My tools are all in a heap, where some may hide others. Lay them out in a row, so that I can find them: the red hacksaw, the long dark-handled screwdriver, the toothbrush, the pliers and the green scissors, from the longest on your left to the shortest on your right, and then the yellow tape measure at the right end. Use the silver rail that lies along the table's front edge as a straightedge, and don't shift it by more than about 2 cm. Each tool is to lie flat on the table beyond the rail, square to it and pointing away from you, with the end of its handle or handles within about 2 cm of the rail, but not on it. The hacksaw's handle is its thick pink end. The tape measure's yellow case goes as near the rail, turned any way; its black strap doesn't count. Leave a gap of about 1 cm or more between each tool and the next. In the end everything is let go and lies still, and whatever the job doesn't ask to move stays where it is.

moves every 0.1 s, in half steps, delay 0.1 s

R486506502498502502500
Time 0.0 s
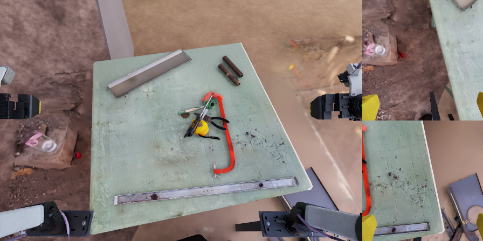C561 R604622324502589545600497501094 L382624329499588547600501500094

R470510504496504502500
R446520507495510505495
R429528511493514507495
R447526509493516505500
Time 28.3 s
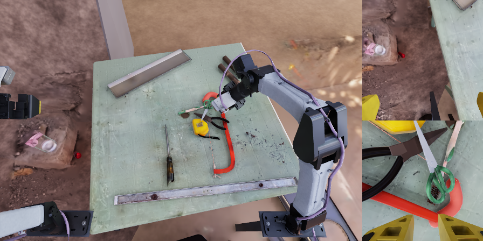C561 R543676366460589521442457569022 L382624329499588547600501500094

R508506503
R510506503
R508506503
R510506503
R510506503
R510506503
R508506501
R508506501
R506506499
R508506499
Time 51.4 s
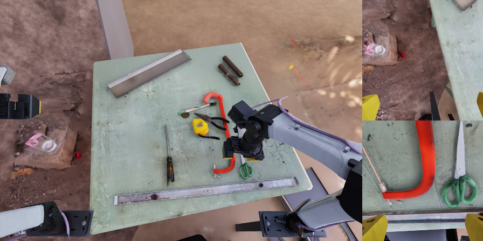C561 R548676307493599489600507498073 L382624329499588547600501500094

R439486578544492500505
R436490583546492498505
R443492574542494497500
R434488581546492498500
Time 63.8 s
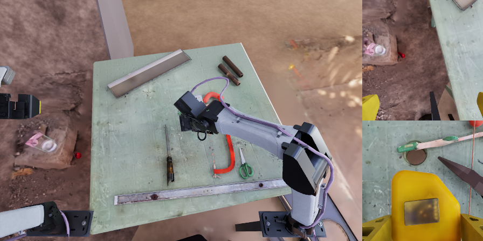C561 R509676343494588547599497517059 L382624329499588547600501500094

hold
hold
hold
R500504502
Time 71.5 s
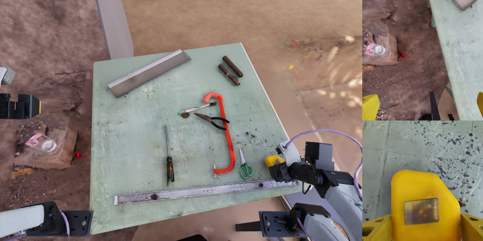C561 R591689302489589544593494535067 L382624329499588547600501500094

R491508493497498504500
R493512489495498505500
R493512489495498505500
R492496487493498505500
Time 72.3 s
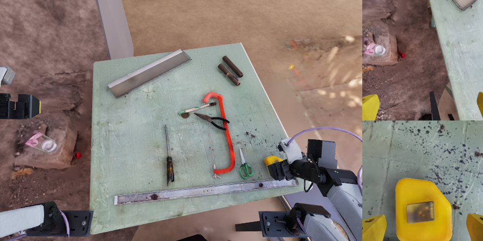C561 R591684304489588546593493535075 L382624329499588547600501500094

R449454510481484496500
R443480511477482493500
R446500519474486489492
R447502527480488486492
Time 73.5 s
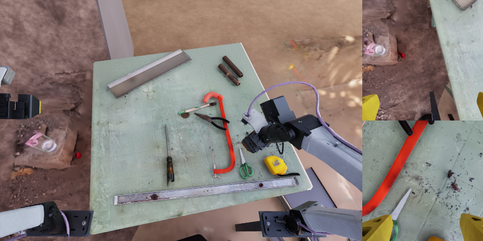C561 R564671324487593534577488563062 L382624329499588547600501500094

R442504537484480484500
R460510521486484488500
R466510516484482486495
R464512517482480484495
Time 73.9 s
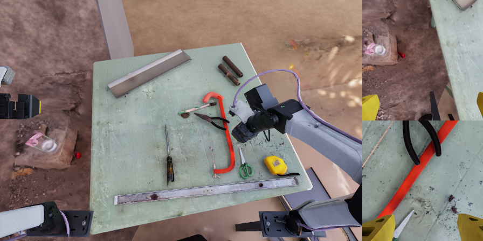C561 R556670332488594531571486569057 L382624329499588547600501500094

R446508533482476482500
R462514515484480486500
R467516508482480484495
R467516510480480482495
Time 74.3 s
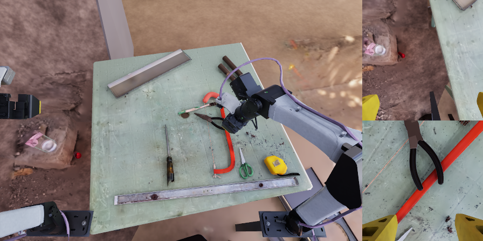C561 R547669340489595528564485575053 L382624329499588547600501500094

R449512527480476482500
R465518510480480484500
R468522504478480483500
R472520501476480483500
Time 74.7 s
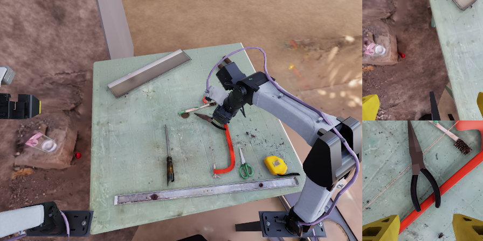C561 R538667347490596525556485581049 L382624329499588547600501500094

R461518513478478483500
R479526495478482485500
R488532483478484483493
R494536481478486483494
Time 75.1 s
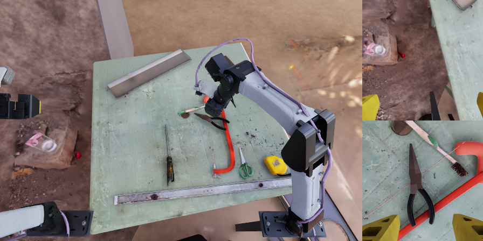C561 R531666354490597522549485586048 L382624329499588547600501500094

R487534492480486486500
R489536489480488486500
R498536480480490486500
R503538475480492486500
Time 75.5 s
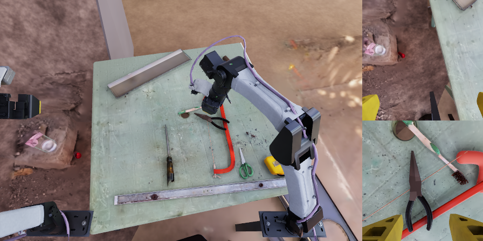C561 R528667357492598520544486588043 L382624329499588547600501500094

R507542473482494488500
R507544475485496490500
R507548475485496490500
R505552477485496490500
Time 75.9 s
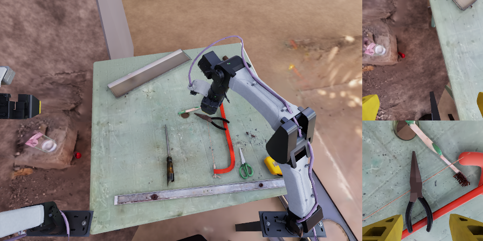C561 R528668357493598518543487589043 L382624329499588547600501500094

R505546479487496492500
R503544479487496492500
R505542477485496492500
R505538477487496492500
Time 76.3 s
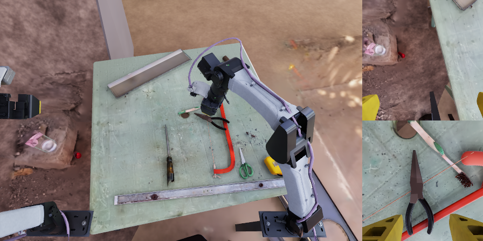C561 R528670357493598518543487589043 L382624329499588547600501500094

R505536477487496492500
R505536477487496492500
R505536477487498492500
R505536477487498492500
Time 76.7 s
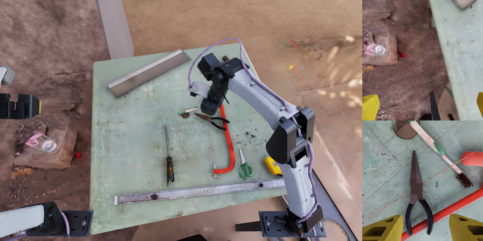C561 R528670357493598518543487589043 L382624329499588547600501500094

R505536477487498492500
R507536477485498492500
R507536477485498492500
R507534477487498492500
R507530477487498492500
R507526477487498492500
R505524479489498493500
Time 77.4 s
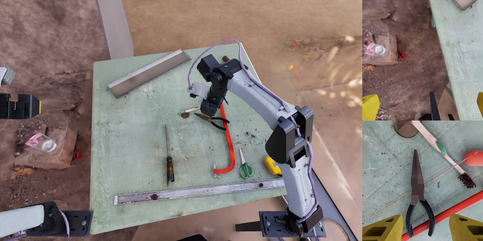C561 R528672356494598517542487590043 L382624329499588547600501500094

R506524481489498493500
R508524481489498493500
R508524481489498493500
R506524481489498493500
R506524481489498493500
R506522481489498493500
R506524481489498493500
R508524481489498493500
R508522481489498493500
R508522481489498493500
R506538483489498493500
R504554485489498493500
R500572486489498493500
R497578490491498495500
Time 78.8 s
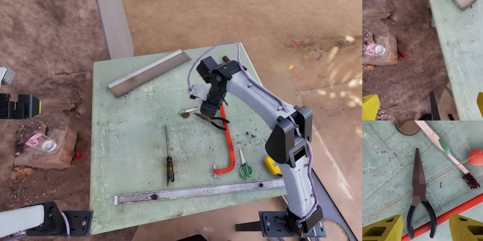C561 R528674356494599515542488590043 L382624329499588547600501500094

R495574495493498495500
R495558495494498497500
R497550494494498497500
R499544492494498497500
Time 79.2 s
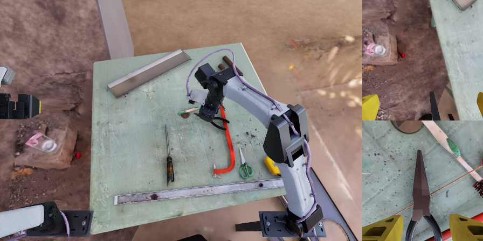C561 R527682356495599515542489590043 L382624329499588547600501500094

R501546490493498495500
R502548488491498495500
R502548488491498495500
R502548488491498495500
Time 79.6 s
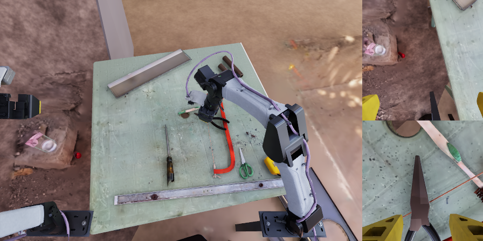C561 R527685357494599516542488590043 L382624329499588547600501500094

R502546488491498495500
R504542485491498495500
R504536483491498495500
R506532483491498495500
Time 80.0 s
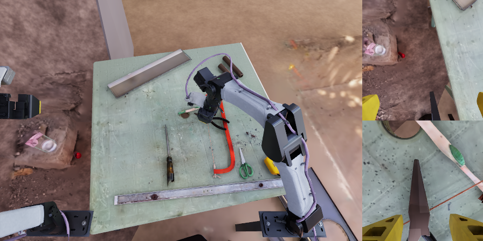C561 R526687357494599516542488590043 L382624329499588547600501500094

R504528483491498495500
R504526483491498495500
R506526483489498493500
R506526483489498493500
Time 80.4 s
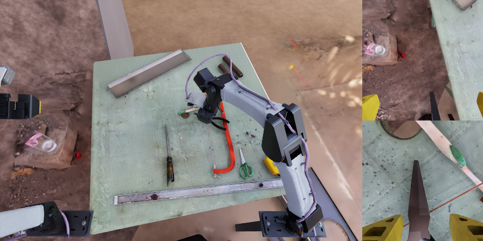C561 R526688358494599516542488590043 L382624329499588547600501500094

R506526483489498493500
R506522483491498495500
R504516483491498495500
R504514485493498495500
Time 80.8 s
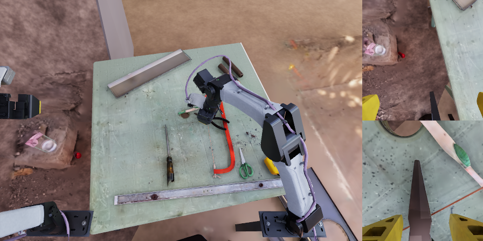C561 R526689357495599515542489590043 L382624329499588547600501500094

R504514485493498495500
R504514485494498497500
R506514485493498495500
R506514485493498495500
R506514485493498495500
R506514485493498495500
R506514485493498495500
R506514485491498495500
R506514487494500497500
R505510491494500497500
R503506494
R503506494
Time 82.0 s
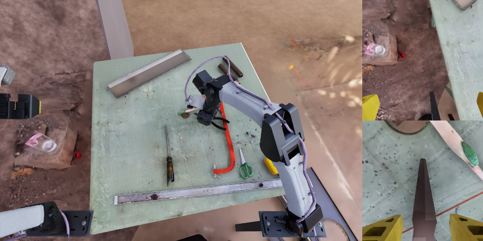C561 R526690356496599513541490591043 L382624329499588547600501500094

R502504498
hold
hold
hold
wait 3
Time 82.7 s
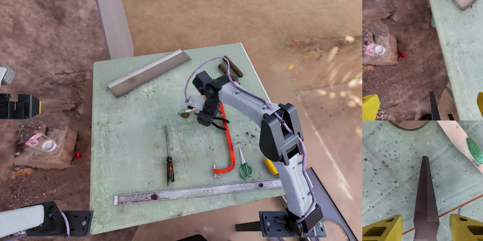C561 R527691356496599512541490591043 L382624329499588547600501500094

hold
hold
hold
hold
R500500500500500500460
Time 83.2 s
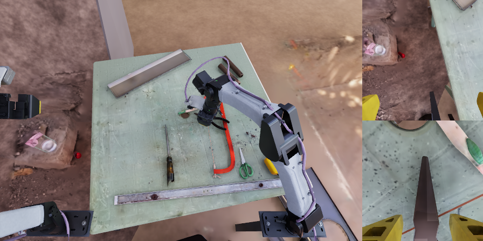C561 R527691356496599512541490591043 L382624329499588547600501500094

R500500500500500502460
R500500500500500502478
R500500500500500500479
R500500498500500500479
R500500498500500500479
R500488500
R500478500
R500458500
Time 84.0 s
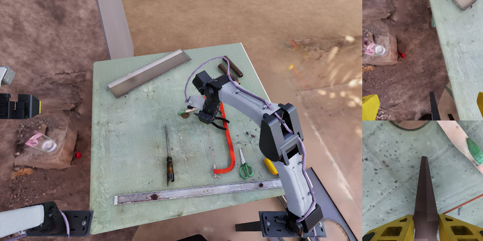C561 R527691356497599512541491591022 L382624329499588547600501500094

R498440500
R500432500
R502434498
R505456491
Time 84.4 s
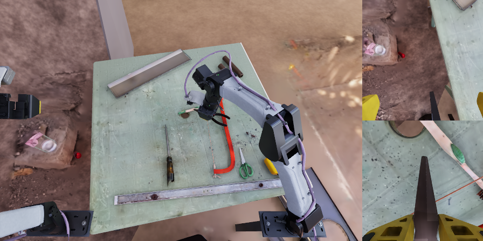C561 R526683357496599513541490591022 L382624329499588547600501500094

R507476491
R507492489
R505494493
R502492498
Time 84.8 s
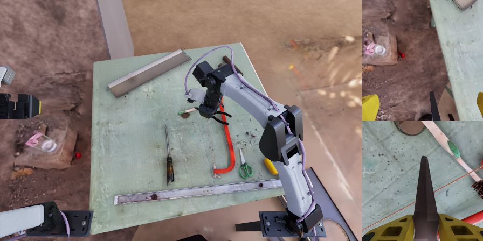C561 R526680356497599512541491591022 L382624329499588547600501500094

R500492500
R500492500
R500492500
R500492500
R500492500
R498492500
R498492500
R500492500
R500492500
R500492500
R498492500
R498492502
R498492500
R498492502
R498494502
R498494502
R498492502
R498492502
R498492502
R498494502
R497494492502506502490
R494494485502512502490
R492496467500524502490
R486488453502534504490
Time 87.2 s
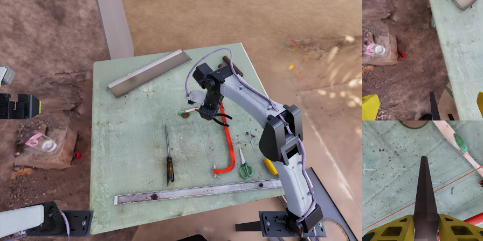C561 R527682354499600508543493590022 L382624329499588547600501500094

R479474444509544507490
R474464441513552508490
R472462441515560510490
R475468443515564510490
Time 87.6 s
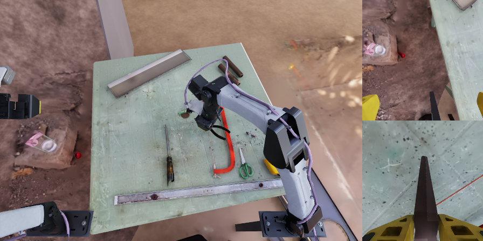C561 R524684342501600505558495581022 L382624329499588547600501500094

R479476444513566508490
R481480444513568508490
R481482444513568508490
R481480442513568508490
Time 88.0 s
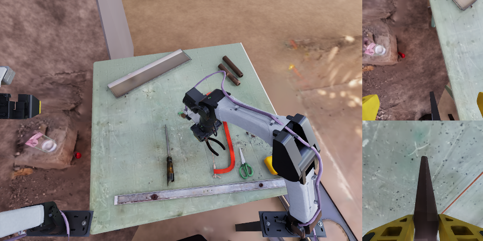C561 R520685330502600506578495563022 L382624329499588547600501500094

R481480442513568508490
R481480442513570508490
R483484446513566506490
R486486449513564506490
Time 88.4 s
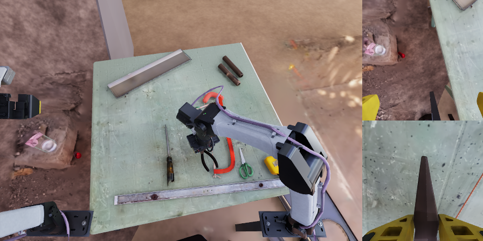C561 R516685318503600506592495538022 L382624329499588547600501500094

R492502467513552506490
R498512484513540506490
R500516498513530506490
R499504508513520504490
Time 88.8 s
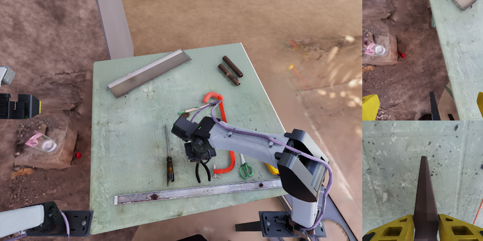C561 R514689311504600506598495518022 L382624329499588547600501500094

R498502512513512504490
R497504510513508504490
R501510508510506503490
R503512506508504501490
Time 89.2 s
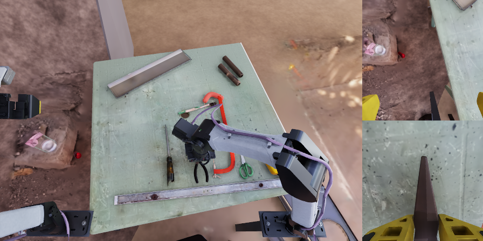C561 R514691312503600508599496512022 L382624329499588547600501500094

R503512506508504501490
R503514506508504499490
R505518505508504499490
R505516505508502499490
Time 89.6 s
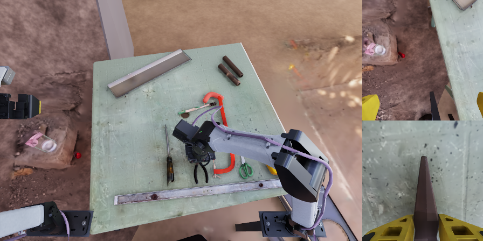C561 R514692312502600509599497511022 L382624329499588547600501500094

R506514503506502497490
R506510503506502497490
R507508505506502497490
R507508505506502497490
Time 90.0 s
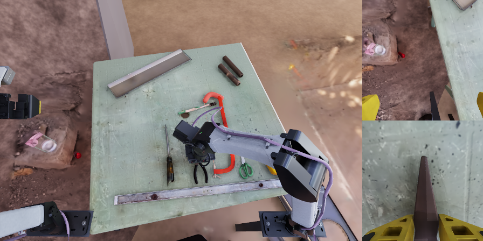C561 R513693312501600509599498511022 L382624329499588547600501500094

R506508503505502495490
R506508503505502495490
R508508503505502495490
R508506503505502495490
R508506503505502495490
R508506503505502495490
R506506503505502495490
R506506503506502497490
R506506503506502497490
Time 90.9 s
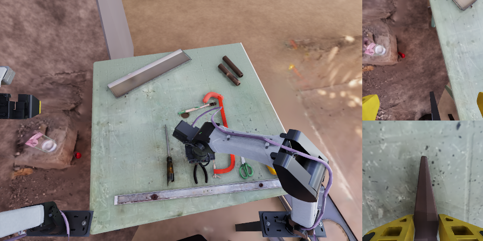C561 R513693312501600510599497511021 L382624329499588547600501500094

R506506503
R506506503
R506504501
R506504501
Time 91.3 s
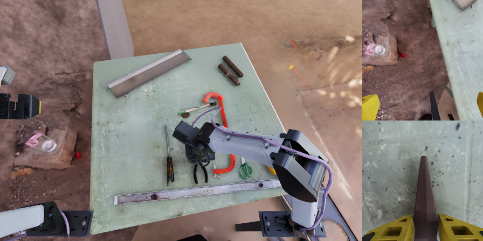C561 R513694312502599510599497511021 L382624329499588547600501500094

R506504501
R506504501
R506504501
R504502501
hold
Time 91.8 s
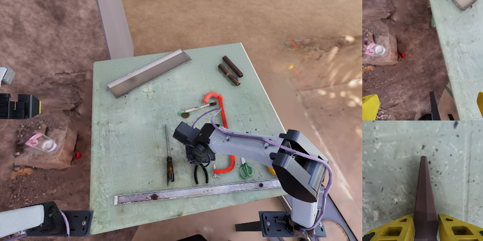C561 R514694312502599510599496511021 L382624329499588547600501500094

hold
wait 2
R502500502502502500517
R502498502500502500517
R502498502500500500515
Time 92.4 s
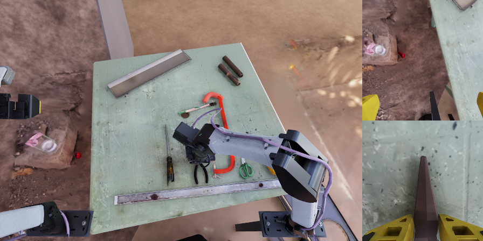C561 R514694312503599511599496511030 L382624329499588547600501500094

hold
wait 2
R502482502
R500466500
R501434506
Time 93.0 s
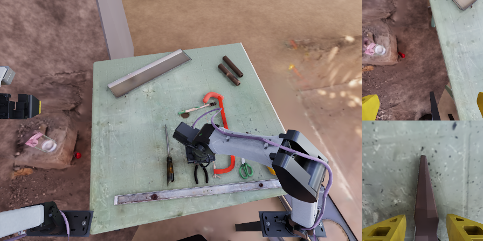C561 R514694312503599511599496510037 L382624329499588547600501500094

R501404510
R516402534
R534416550
R552438562
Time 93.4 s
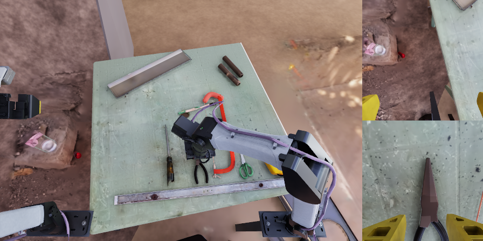C561 R513685315501599512599497510037 L382624329499588547600501500094

R561462569
R555470568
R549478570498492500500
R532484548498492502500
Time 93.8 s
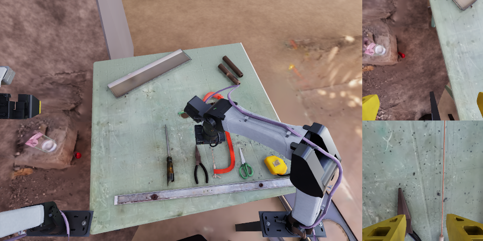C561 R523679327503599513600496507037 L382624329499588547600501500094

R530492549496492502500
R535500552494492501500
R538500566494492501500
R531500553496494500500
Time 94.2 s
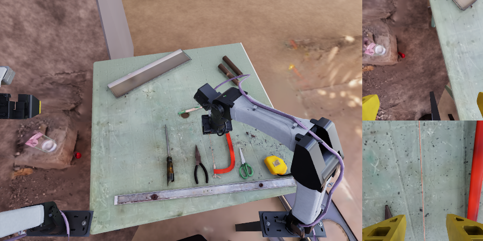C561 R529677336503599514600496508037 L382624329499588547600501500094

R533500552494494503500
R533500550494492503500
R531500557494492503500
R525502539494494503500
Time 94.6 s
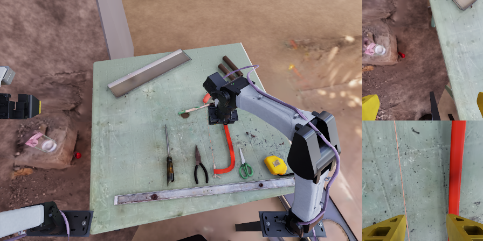C561 R535677345503599514600496508037 L382624329499588547600501500094

R522502531494494503500
R517504524494492503500
R513502527494492503500
R511504527494494503500
